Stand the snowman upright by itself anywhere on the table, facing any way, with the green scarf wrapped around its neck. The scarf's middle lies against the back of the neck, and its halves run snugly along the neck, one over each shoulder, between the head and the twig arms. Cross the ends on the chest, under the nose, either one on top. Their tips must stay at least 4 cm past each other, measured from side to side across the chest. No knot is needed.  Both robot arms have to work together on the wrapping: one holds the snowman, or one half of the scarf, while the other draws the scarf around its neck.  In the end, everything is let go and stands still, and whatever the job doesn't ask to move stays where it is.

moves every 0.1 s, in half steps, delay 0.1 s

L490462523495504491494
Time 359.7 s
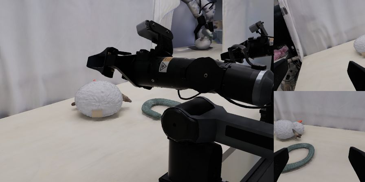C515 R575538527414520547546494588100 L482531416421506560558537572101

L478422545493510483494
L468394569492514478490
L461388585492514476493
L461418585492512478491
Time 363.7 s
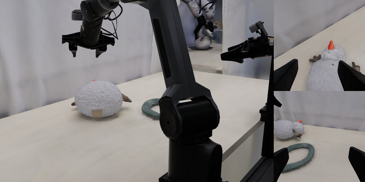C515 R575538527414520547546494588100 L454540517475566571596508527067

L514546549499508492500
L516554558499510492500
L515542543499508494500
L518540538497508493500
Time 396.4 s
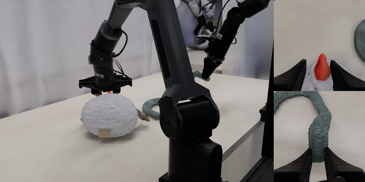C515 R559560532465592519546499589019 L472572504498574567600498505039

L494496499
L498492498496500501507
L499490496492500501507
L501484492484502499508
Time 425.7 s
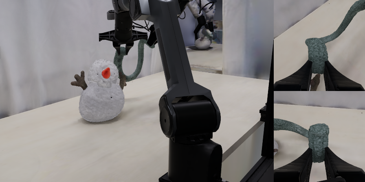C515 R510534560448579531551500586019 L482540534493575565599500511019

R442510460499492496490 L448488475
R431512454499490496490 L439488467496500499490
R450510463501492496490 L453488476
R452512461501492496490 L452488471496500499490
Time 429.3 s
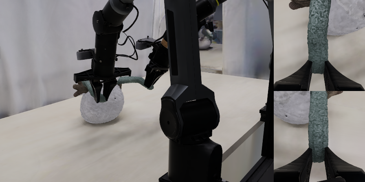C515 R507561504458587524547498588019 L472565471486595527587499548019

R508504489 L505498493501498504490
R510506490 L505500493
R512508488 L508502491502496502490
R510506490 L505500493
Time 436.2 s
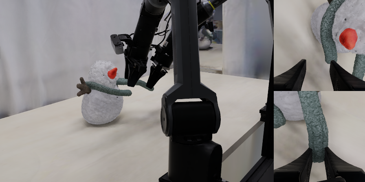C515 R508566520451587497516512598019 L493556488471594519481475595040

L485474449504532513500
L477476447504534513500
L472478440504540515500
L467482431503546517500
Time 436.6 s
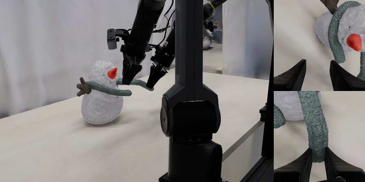C515 R508566520451587497516512598019 L489552478470592525499474597040

L467484431503548517500
R499490480494516501490 L467486433505548517500
R499482457489530502490 L467484435505550517500
R498474441485542504490 L467484435505550517500
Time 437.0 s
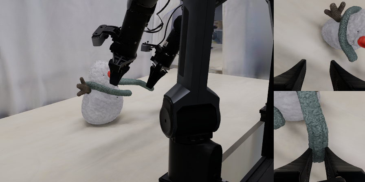C515 R508566519452588498521514597019 L483549465470590533525475593040

R499468433485544505490 L469484436505550519500
R497468435487546506490 L472486440505546517500
R494470438487546504490 L473486445505544517500
R488474441485544504490 L479488458505534515500
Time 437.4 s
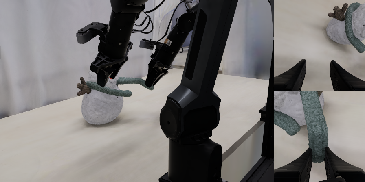C515 R507562509451587504544521587019 L477547454474587541550476583040

R482476442485544504490 L483490469506526513500
R475482445485544504490 L491494484505514507500
R471490446486546502490 L495496493503508505500
R466496451486546502490
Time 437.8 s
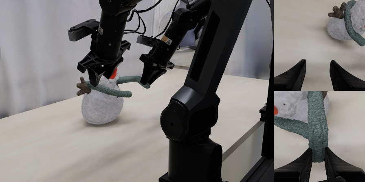C515 R503558499450586510566530569019 L474546449476585546563477575040

R461498455488546500490
R458500460488544500490
R455500466488544500490
R454502472487544502490
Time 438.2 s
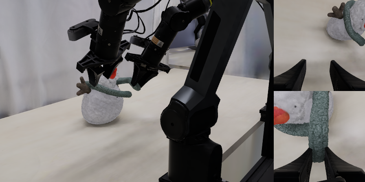C515 R496558492453587515580535549019 L474546449476585547563477574040

R451504475487546502490
R454506484488542500490
R461506491490538500490
R472506495492530499490
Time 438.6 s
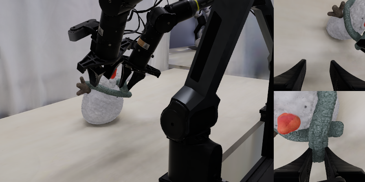C515 R487559489456588520589539525019 L475546449476585547563477574040

R478506496494524499490
R483506495494518499490
R485504495496516499490
R487504496496514499490
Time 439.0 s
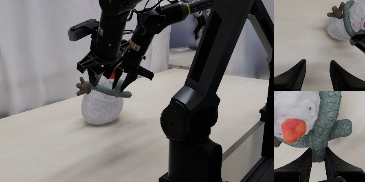C515 R483560489459588522591540511019 L474546449475585547563477574040

R488502498496512499490
R490502498496512499490
R488504498496512499490
R492504499498510500490
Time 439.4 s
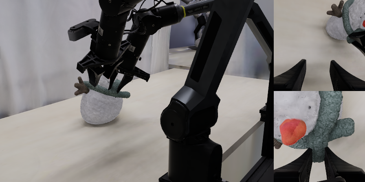C515 R480561488460589523591540503019 L474546449475585547563477574040

hold
hold
hold
hold
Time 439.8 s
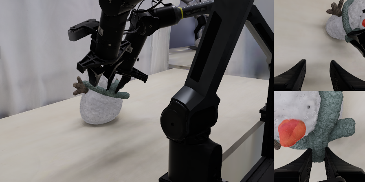C515 R479561488460589523591541501019 L474546449475585547563477574040

R502498500502500498522
R502498500502500500522
R502498500500500500517
hold
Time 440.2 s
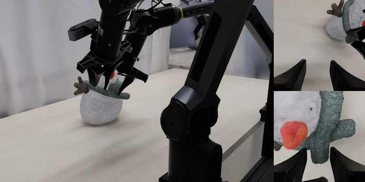C515 R479561488461589524592540500038 L474546449475585547563477574040

hold
hold
hold
R511480496
R520460491502498500500
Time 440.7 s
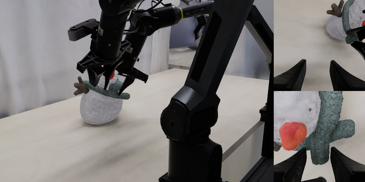C515 R480562489461589524592540500039 L474546449475585547563477574040

R539448495504494501500
R556442495504488501500
R572452506508484499500
R577460513511480498500
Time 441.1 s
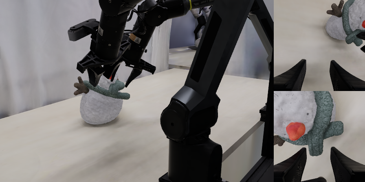C515 R487554488461589524592540503039 L474546449475585547563477574040

R563468511510480502500
R563472513512472502500
R565476513512468502500
R549480511510474502500
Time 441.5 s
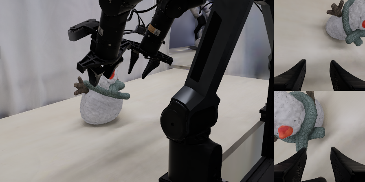C515 R499549491459588525591538516039 L474546449475585547563477574040

R541484509512472502500
R539486509514470500500
R537488508512470500500
R532488505512474502500
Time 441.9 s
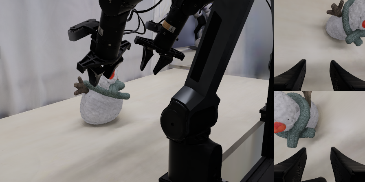C515 R508547494457587524588535531039 L474546449475585547563477574040

R524490504510478502500
R520492503508480501500
R516492503506482501500
R514492502506484501500
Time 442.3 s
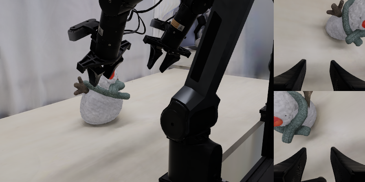C515 R512546495454586523584533543039 L474546449475585547563477574040

R512494502506486501500
R512494502504488501500
R512494502504488503500
R506494499504492503500
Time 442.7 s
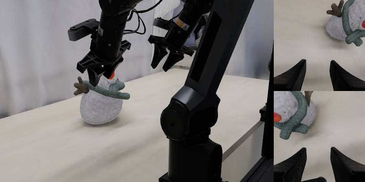C515 R515545496453586522581531549039 L474546449475585547563477574040

R500496498502494502500
R496496497
R496496497
R496496497
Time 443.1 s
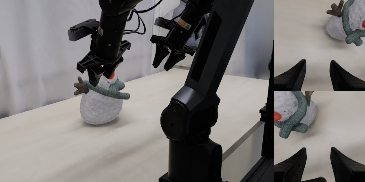C515 R516545496453585522580531551039 L474546449475585547563477574040

R496496497
R498496498
hold
hold
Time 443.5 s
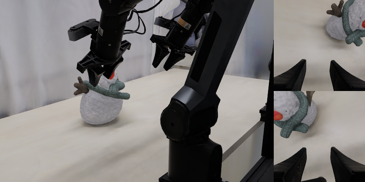C515 R516544496452585522579532552039 L474546449475585547563477574040

hold
hold
hold
hold
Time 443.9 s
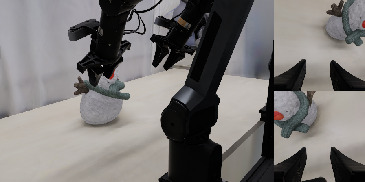C515 R516544496452585521579532552039 L474546449475585547563477574040

hold
hold
hold
hold
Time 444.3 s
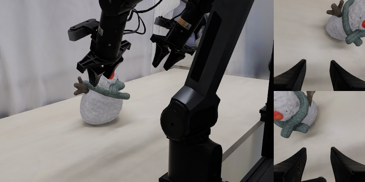C515 R516544496452585521579532552039 L474546449475585547563477574040

hold
hold
hold
hold
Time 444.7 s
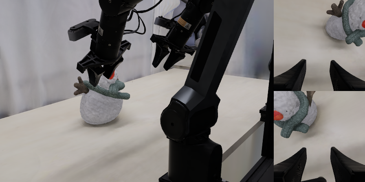C515 R516544496452585521579532552039 L474546449475585547563477574040

done
